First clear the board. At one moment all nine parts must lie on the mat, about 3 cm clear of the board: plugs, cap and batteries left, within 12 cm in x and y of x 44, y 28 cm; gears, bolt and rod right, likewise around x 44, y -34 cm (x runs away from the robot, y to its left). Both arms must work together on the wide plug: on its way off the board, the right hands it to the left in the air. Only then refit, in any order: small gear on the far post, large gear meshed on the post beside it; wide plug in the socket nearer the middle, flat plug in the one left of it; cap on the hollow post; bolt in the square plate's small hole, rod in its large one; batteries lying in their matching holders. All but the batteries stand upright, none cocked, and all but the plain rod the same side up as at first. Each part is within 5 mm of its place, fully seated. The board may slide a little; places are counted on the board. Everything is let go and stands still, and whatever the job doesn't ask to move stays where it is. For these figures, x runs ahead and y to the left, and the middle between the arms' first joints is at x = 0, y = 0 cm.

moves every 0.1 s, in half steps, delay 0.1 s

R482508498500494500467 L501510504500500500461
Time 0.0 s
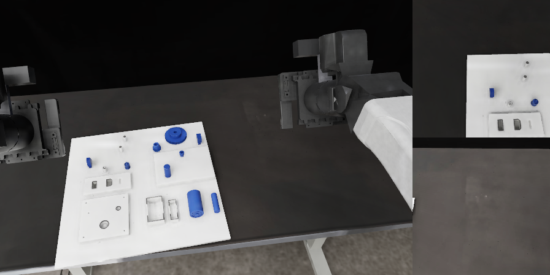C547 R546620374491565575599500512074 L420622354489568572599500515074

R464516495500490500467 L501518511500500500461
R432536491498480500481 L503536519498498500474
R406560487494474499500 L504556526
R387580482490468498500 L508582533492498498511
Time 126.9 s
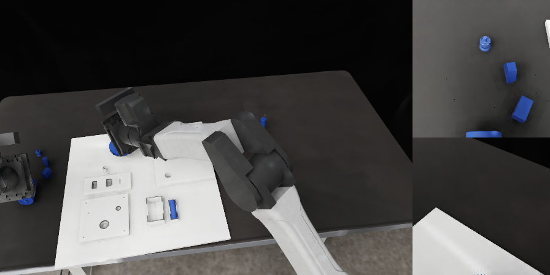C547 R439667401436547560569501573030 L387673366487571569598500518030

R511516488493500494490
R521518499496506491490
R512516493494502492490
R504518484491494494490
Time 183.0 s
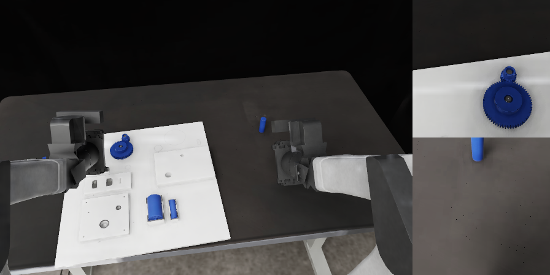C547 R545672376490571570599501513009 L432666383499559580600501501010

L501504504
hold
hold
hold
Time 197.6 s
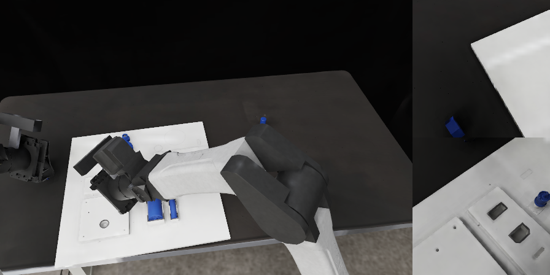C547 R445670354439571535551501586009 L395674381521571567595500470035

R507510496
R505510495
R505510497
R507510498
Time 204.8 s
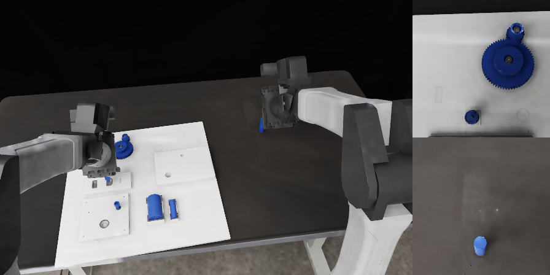C547 R541656407489570570599501514031 L437668374487580559599504517009

R502502499
R503504497
R502504499
hold
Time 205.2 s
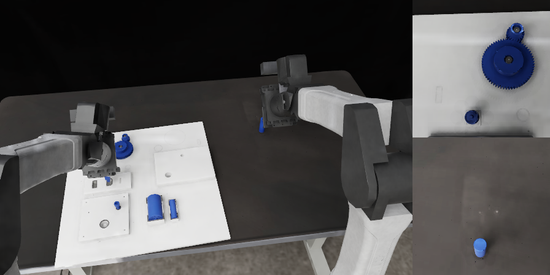C547 R541656407490571570599501514031 L437668374487580559599504517009

hold
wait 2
R496496526502500500511 L498510493
R493494552504500501511 L493520488501498502491
R491504576504500501505 L496526484502500500491
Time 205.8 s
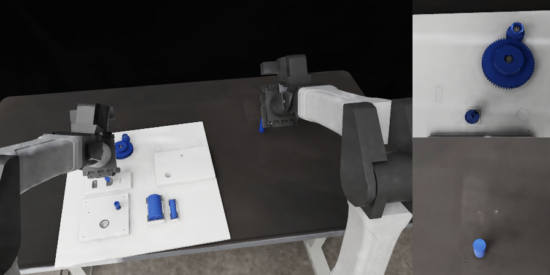C547 R541656409490571570599501513040 L437669374487580558599504517009

R489514584 L501522488
R491522570 L505518489501502496491
R494542542 L502518484498500500491
R498552518496500499500 L496518483
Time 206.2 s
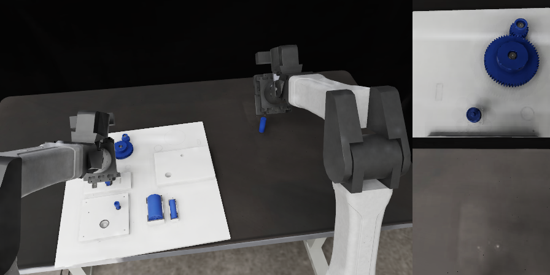C547 R539658422490569571599501513041 L436671374486578561598504517009

R498552508 L495516480493498502491
R498546508 L500516484492500500491
R499538506 L508516485490504498491
R497528503 L506516485490504498491
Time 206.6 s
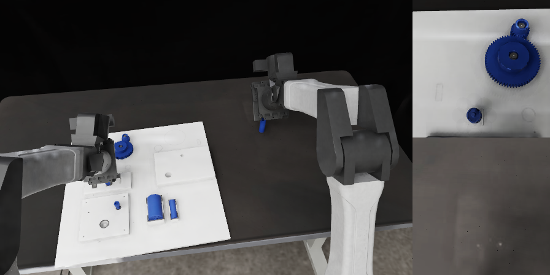C547 R539666423490572569599501513041 L436671374486577562598504518009

R497524503 L501514488490502499491
R497524503 L499512489491500502491
R498520501 L502512492492502500491
R498518500 L505514495492504498491
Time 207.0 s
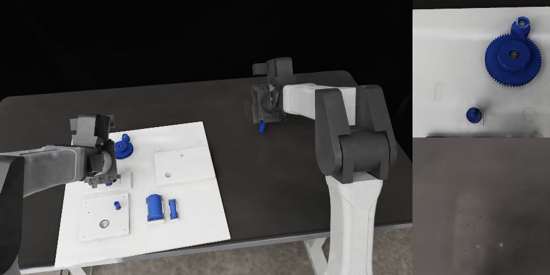C547 R539668424490571570599501513041 L436672374486577562598504518009

R499514498 L502514492500502498491
R499512498 L500514492508502500491
R499512498 L503516488515502498491
R499514496 L502518484517502496491
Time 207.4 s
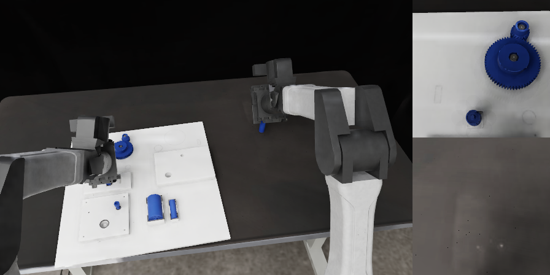C547 R539669424490570570599501513041 L436672375486575565598503518009

R499512496 L502514486511502499491
R498506500 L503510488
L503510488
L501512488494502499491
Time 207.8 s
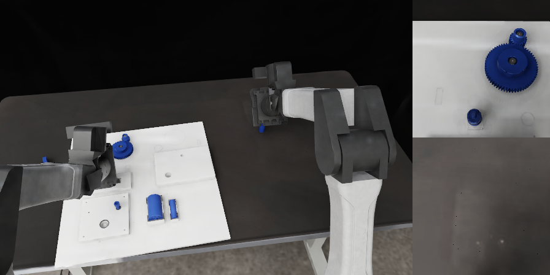C547 R539670423490571570599501513041 L436672374486569571598501518009

L501510488494502499491
L503510488494502499491
L505510489494502499491
L503512488494502499491
L503510488494502499491
L503510488494502499491
L503510488494502500491
L501510488494502500491
L501510490494502500491
L501510490
L501510490
L501510490
L501510490
L501510490
L501508490
L501508490
L502508490
R500500500498500500460 L501508490
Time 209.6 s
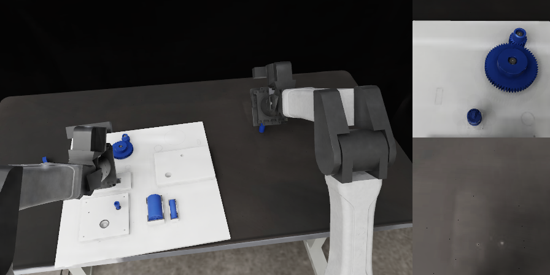C547 R539670424490570570599501513041 L436672374486569571598501518009

R500500500498500500460 L501508490
R500500500498500500474 L501508490
R501500496498500500488 L501508490
R501502496498500500488 L501508490
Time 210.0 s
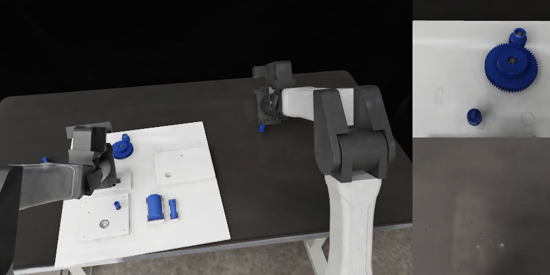C547 R539670424490570570599501513013 L436672374486569571598501518009

R501502496498500500488 L501508490
L501508490
L498508491
L498508491
L501508490
L502508490
L500488508504500499525
L497466528515498500525
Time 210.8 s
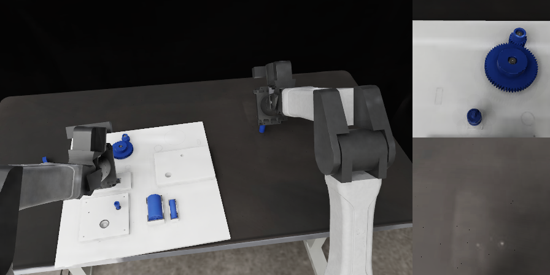C547 R539670424490571570599501513013 L436672374486569571598501518010

L497466526515498500523
L499462535518498501500
L503440521521498499500
L506418510521498499500
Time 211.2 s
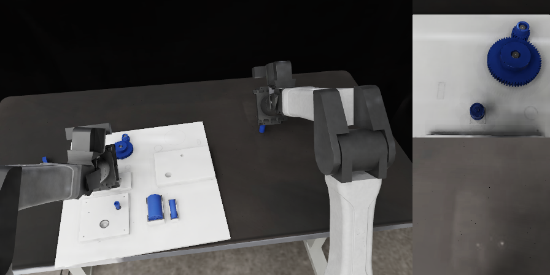C547 R539670424490571570599501513013 L436673373487571570598501518034

L493392494518496501500
L483366494521496499500
L437376521523490500500
L396398546520486501500
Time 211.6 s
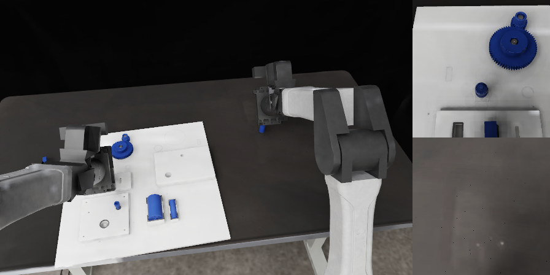C547 R539670424490571570599501513013 L435666366488574567598501517034

L357426567518482502500
L348442571517484506500
L360450572519490507500
L370448572521494507500
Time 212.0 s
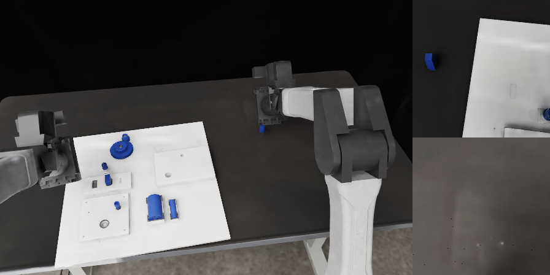C547 R539670424490571570599501513013 L414663367481577561595500530034

L394448568522498510500
L410450564524498510500
L440448557524500512500
L461446556526502513500
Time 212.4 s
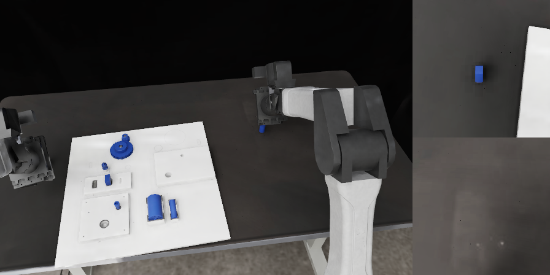C547 R539670424490571570599501513013 L399666368480579558594499535034

L473440557528502513500
L474434562530502514500
L472434561529500516500
L473434559529498516500
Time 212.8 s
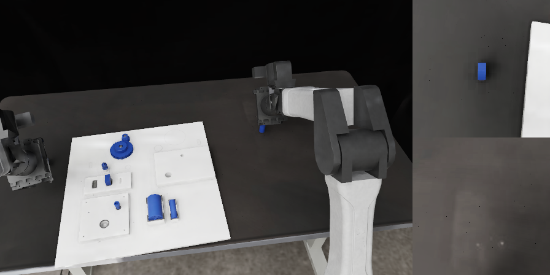C547 R539670424490571570599501513013 L399667368481580557594498533034

L472440555527498515500
L476450546524498512500
L483462535518498509500
L486472523515498508500
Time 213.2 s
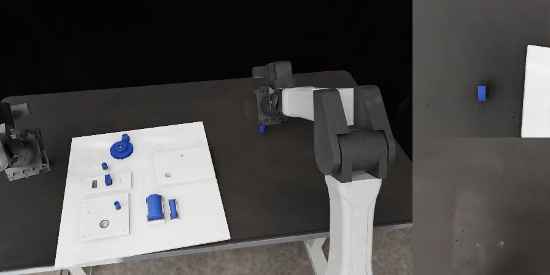C547 R539670424490571570599501513013 L397662373479575563595499532034

L490480514509498504500
L494488507505498503500
L498492501
L500494500
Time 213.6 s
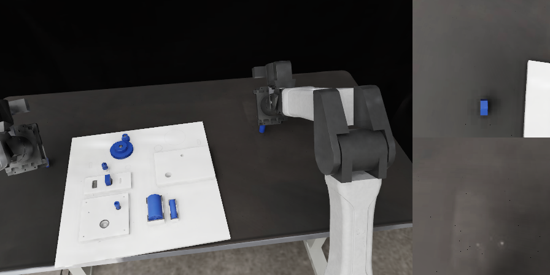C547 R539670424490571570599501513013 L395660376477572566594500533034

L500496498
hold
hold
hold
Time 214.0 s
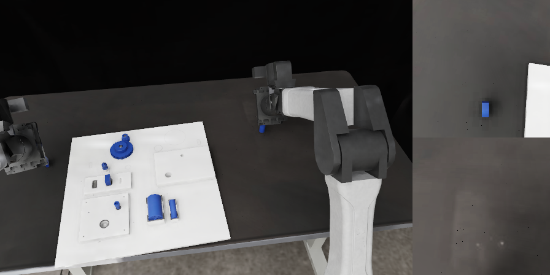C547 R539670424490571570599501513013 L395659376476571566594500533034

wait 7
R500454508506500501490
R498408514510500501490
R492370508512500501490
R485330511516500502490
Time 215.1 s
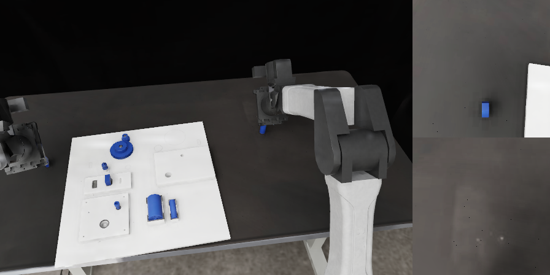C547 R539669422490574567599501513013 L395659376476571567594500533034

R488348515520500503490
R466384497518492502490
R446436470508486500490
R430470449499480498490
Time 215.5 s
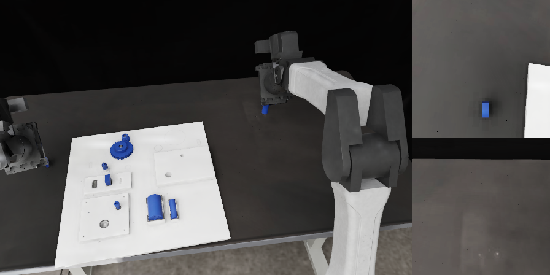C547 R538650422489570571599501514013 L395659376476571567594500533034

R420484441499476498490
R424482443502476499490
R426476450506478500490
R448468477510484502490
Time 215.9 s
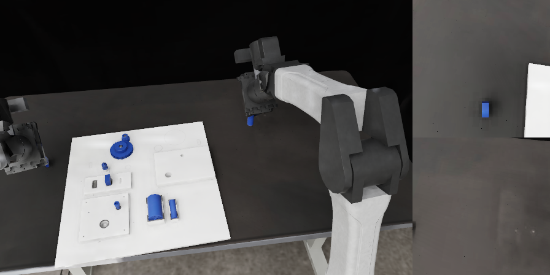C547 R526652411483575564597500525013 L395659376476571567594500533034

R443464479512484503490
R438466474512482503490
R427470461512478503490
R441470473512482503490
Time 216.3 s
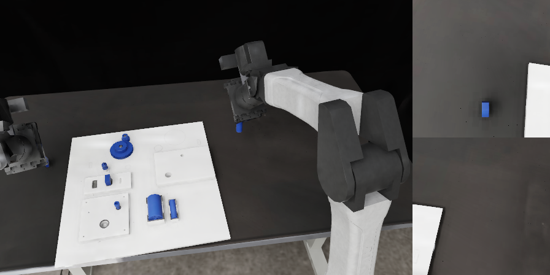C547 R518652405479576561595500533013 L395659376476571566594500533034

R438470474512482503490
R438470474512482503490
R429472463510480502490
R445470474512484503490
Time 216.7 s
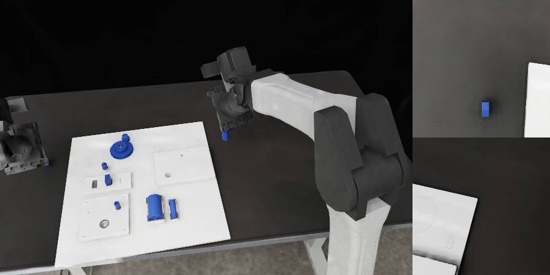C547 R508652398474577558591500541013 L395659376476571566594500533034

R439470472511482505490
R439472470511484505490
R431472464509480504490
R444472476509486504490
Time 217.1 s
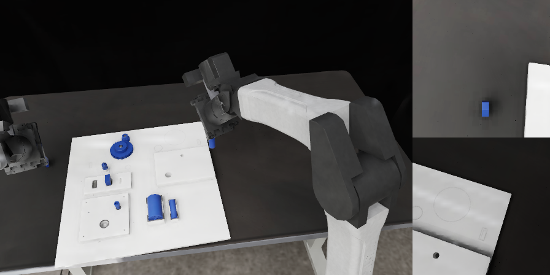C547 R499651391470578554587499550013 L395659376476571566594500533034

R437474474509484504490
R432472475509484506490
R421472472509482506490
R436470484511486507490
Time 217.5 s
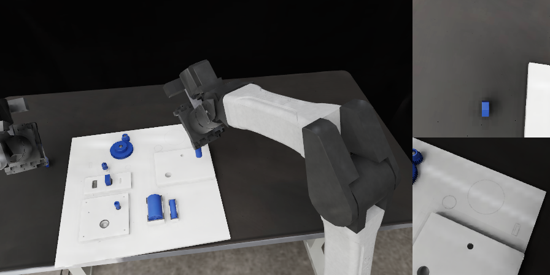C547 R491652383466580549582499558013 L395659376476571566594500533034

R430472484510486509490
R428478482509486506490
R418482475507484506490
R430484484507486506490
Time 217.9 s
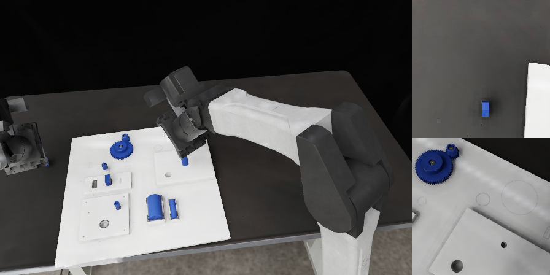C547 R482651376462581546576499565013 L395659376476571566594500533034

R425490479504486507490
R426492475502486507490
R415490468502484507490
R429488480504488507490
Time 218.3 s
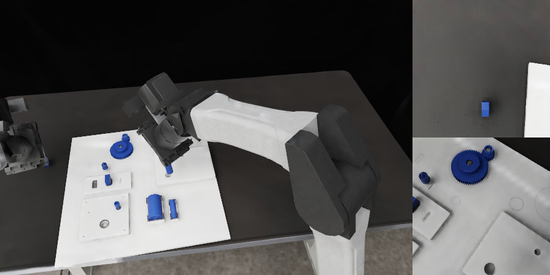C547 R473651370460582541570499571013 L395659376476571566594500533034

R424488473504486507490
R424488473504486507490
R413490468502482507490
R429490478504488507490
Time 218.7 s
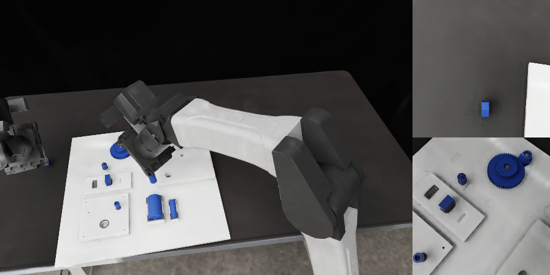C547 R464651363457582537563499577013 L395659376476571566594500533034

R426490473502486507490
R425490469500486506490
R412490463500482508490
R427492471502486509490
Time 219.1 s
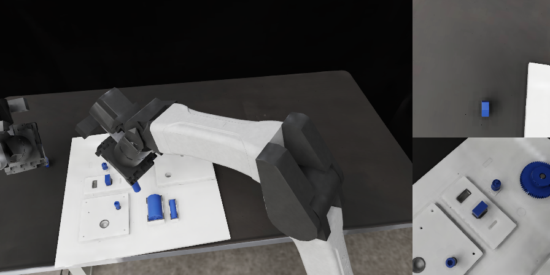C547 R455651357455583532557499582013 L395659376476571566594500533034

R426496465500484508490
R425496462500484506490
R411496459500480508490
R426496467500484508490
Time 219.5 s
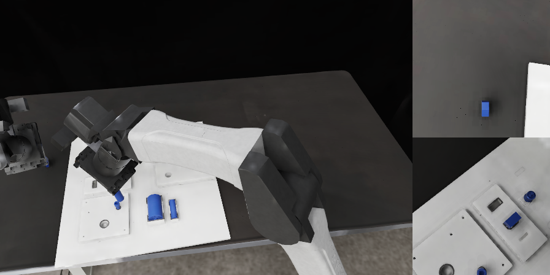C547 R447651351454584528550499587013 L395659376476571566594500533034

R445516474498488508490
R462534486499492506490
R467544494499494506490
R468548496500496506490
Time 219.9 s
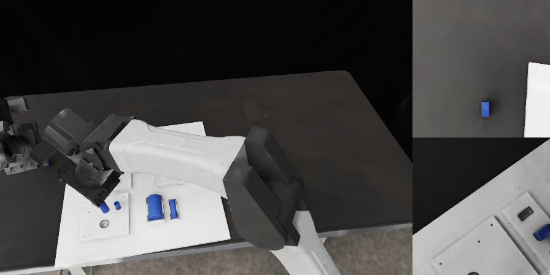C547 R441653345453585524545500589013 L395659376476571566594500533034

R468544498500496508490
R465530499501496511490
R460520502503496513490
R460516502504496516490
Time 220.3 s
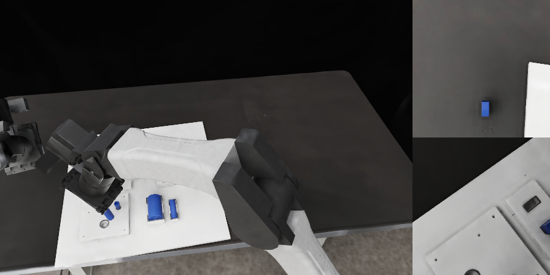C547 R442660344456587522545500589013 L395659376476571566594500533034

R462520503502496515490
R467524502503496513490
R466522504503496513490
R464522503502496515490
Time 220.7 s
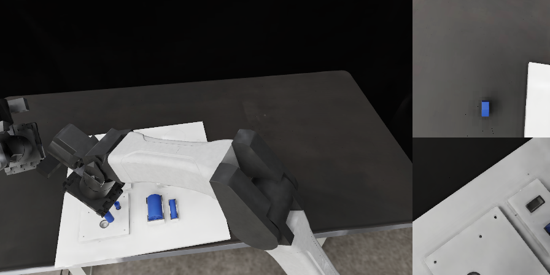C547 R442662344456587522544500590013 L395659376476571566594500533034

R464516503503496513490
R464512503503496513490
R464506503503496513490
R464504503502496515490
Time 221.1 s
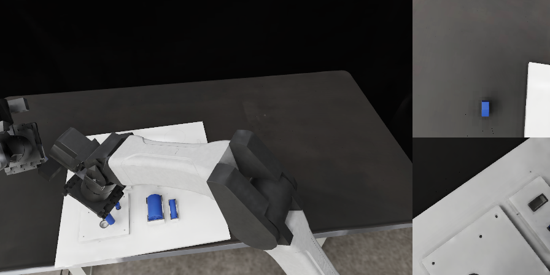C547 R442664344456587522544500590013 L395659376476571566594500533034

R466504504503496513490
R466504504503496513490
R470504503503498511490
R477502502502498509490
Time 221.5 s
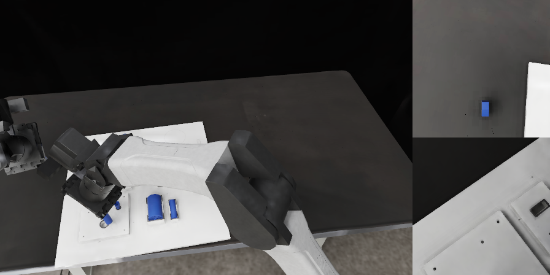C547 R440664344454586522544500590013 L395659376476571566594500533034

R483498502502498507490
R491496504
R497498503
hold
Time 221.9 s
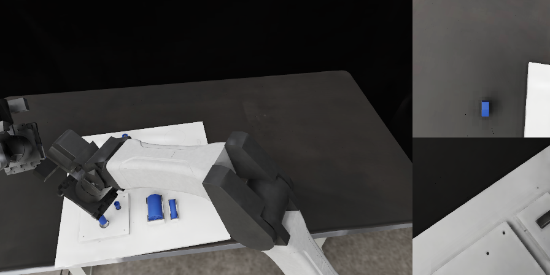C547 R437665344450584523543501590013 L395659376476571566594500533034

hold
hold
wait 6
R505506497
R508512494498500500490
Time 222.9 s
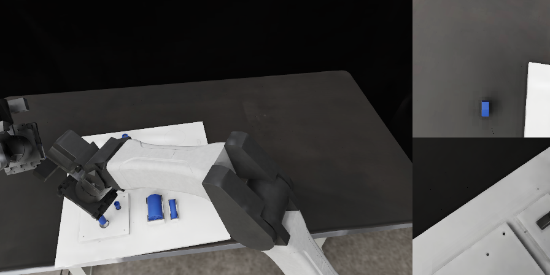C547 R437665344450584523543501590013 L395659376476571566594500533034

R513520499500502500490
R509516504504504501490
R504510499501502502490
R500512492497498503490
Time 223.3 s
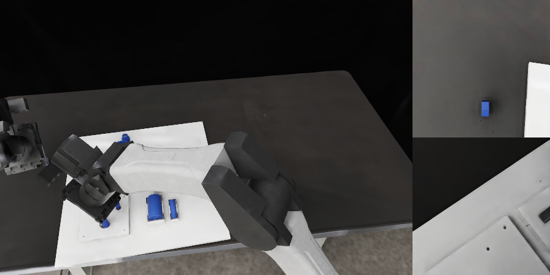C547 R438667344450584523543501590013 L395659376476571566594500533034

R502512499498500500490
R505512505501504496490
R502512500499502498490
R498512493494500499490
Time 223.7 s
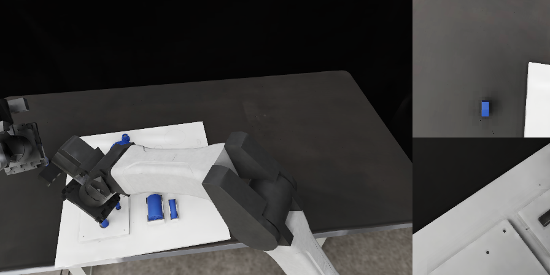C547 R438667344449583523543501590013 L395659376476571566594500533034

R498512501497502497490
R498512510501504496490
R493512502499502498490 L493498527502498500500
R490512498494498499490 L485496552504496501500
R491512502497500497490 L476504579506494501500
R494512507499502496490 L473512590506490501500
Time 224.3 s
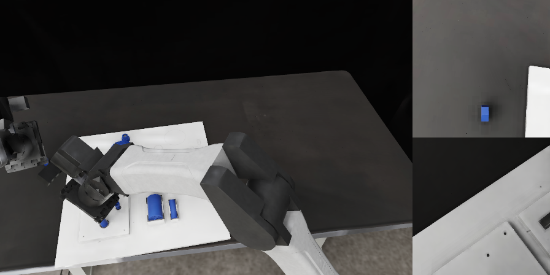C547 R437668345449583523542501591013 L394659379476571566594500534034

R497504512501504496490 L475518582504488501500
R498502508503504503490 L481528559502490500500
R499502504504502507490 L484532539502492500500
R500504500505502512490 L488532524502494500500
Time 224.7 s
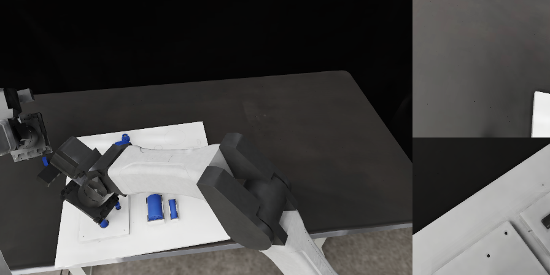C547 R437669345449583523542501591013 L392664388475572565593500536034

R500502500505502512490 L488528524503494503500
R498502500502502509490 L490516522505496503500
R500504500504502509490 L491514520507496504500
R502504499503502511490 L493516519506496501500
